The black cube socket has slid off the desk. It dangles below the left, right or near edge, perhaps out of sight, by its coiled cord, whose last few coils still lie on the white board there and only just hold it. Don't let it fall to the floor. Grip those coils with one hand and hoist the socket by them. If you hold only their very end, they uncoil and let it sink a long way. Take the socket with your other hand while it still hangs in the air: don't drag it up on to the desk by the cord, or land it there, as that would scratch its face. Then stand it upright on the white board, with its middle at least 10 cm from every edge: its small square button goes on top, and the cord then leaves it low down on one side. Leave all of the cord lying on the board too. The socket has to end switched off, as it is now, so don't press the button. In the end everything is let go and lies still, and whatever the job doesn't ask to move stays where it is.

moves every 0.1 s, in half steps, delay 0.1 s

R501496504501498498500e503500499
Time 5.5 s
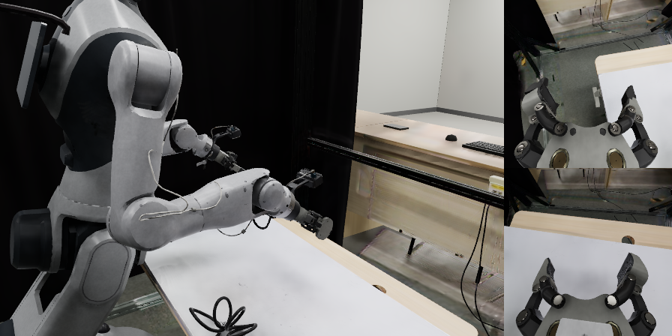C517 R544629528561559552563502423121e445588444 L490620630577557529534501406121e370585577

R498486518499492496500e513498492
R493472538501484492500e529494485
R487458555500478487500e542490477
R479450565500470483500e555486471
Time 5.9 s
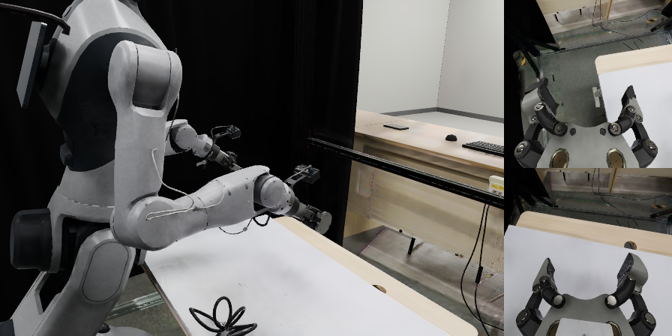C517 R543625533560557557569500428121e449587442 L490620630577557529534501406121e370585577

R466450571499464480500e566478464
R451456565496460482500e574468459
R436468556492456482500e580458454
R426484540489456483500e583448451
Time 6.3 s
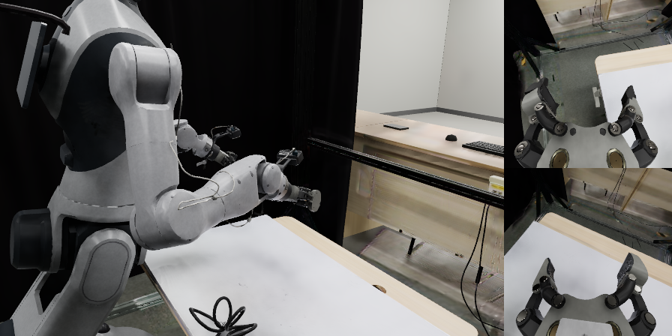C517 R534616547550551570585490448121e461582435 L490620630577557529534501406121e370585577

R417502517484456486500e584434449
R416522487478456490500e581422446
R419540454475460493500e573410445
R428554421472466496500e561400443
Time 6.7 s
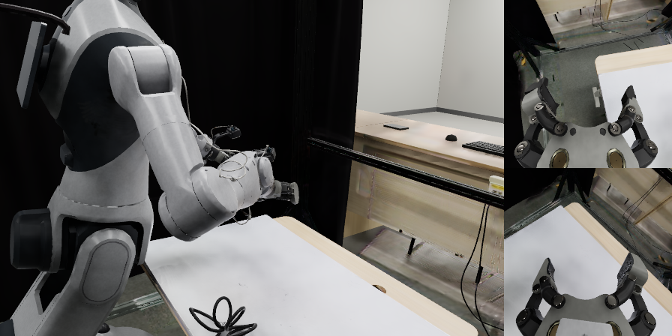C517 R517618549530556577595479478121e477569425 L490620630577557529534501406121e370585577

R437562391468472501500e549390445
R449560363466480505500e536384447
R459556341465490509500e518380449
R466548327464498511500e502380452
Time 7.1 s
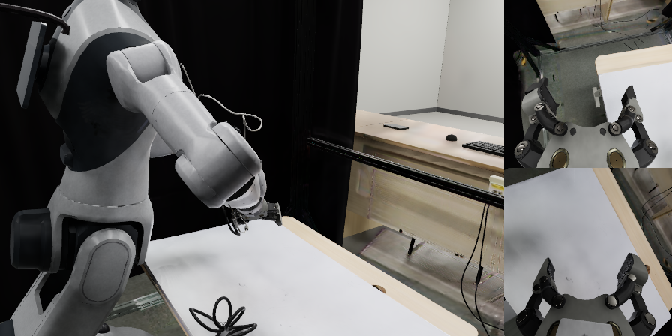C517 R503630527515572567598480499121e486547414 L490620630577557529534501406121e370585577

R472534322466506511500e486382455
R475520321470514513500e472386460
R474506329474520514500e460394464
R469498342476526513500e451404470
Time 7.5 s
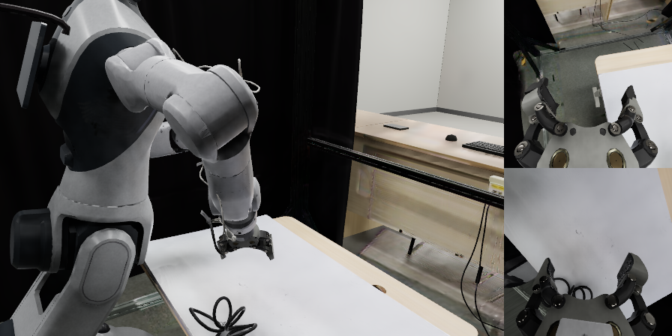C517 R496636492510586550599490497121e483525406 L490620630577557529534501406121e370585577

R468490363481528512500e445418476
R467484384485530512500e441428481
R468482404488530509500e443440486
R470482423494526506500e448452490
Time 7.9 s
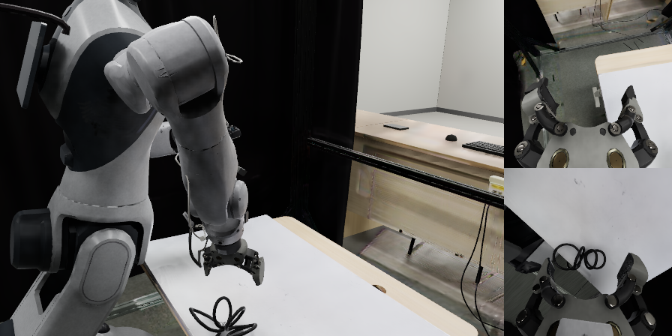C517 R489635466510593536598498479121e473509401 L490620630577557529534501406121e370585577

R475486444496522505500e456462493
R480490461496518505500e467476497
R488492481497510501500e480486497
R496496492e490494499
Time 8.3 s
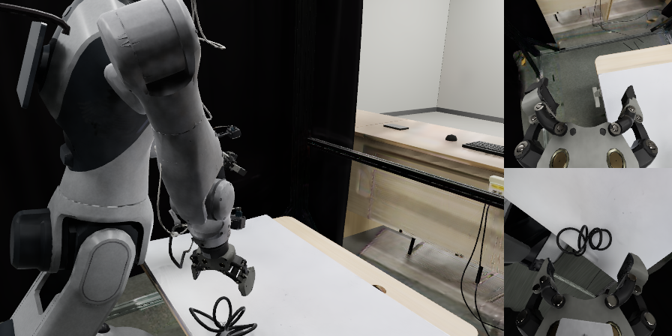C517 R484632455512594532594500465121e465503400 L490620630577557529534501406121e370585577

hold
hold
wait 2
R500510500502500501487
R500522500502498501487
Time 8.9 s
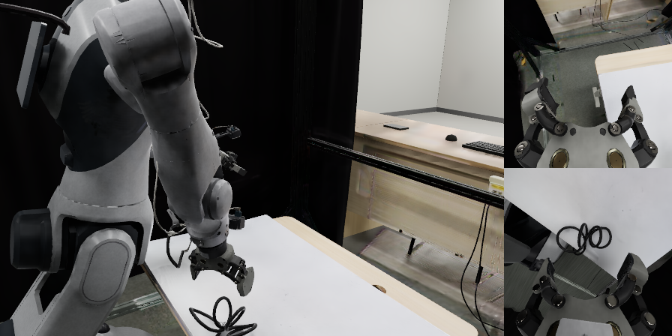C517 R484632455512594532593500464119e465503400 L490620630577557529534501406121e370585577

R500548500499496502471
R501564504500496500478
R500570517500496500486
R502570524
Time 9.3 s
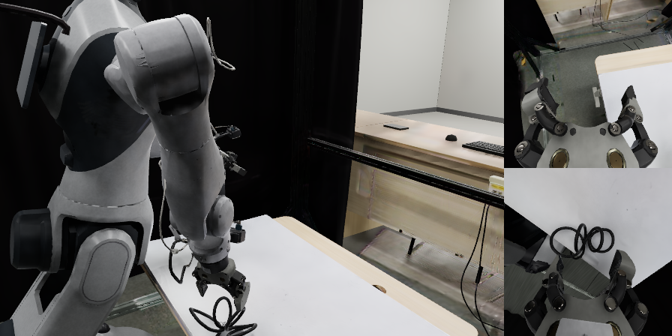C517 R484642455512594531594499466089e471511400 L490620630577557529534501406121e370585577

R505566527
R506562525
R502544518
R498526512
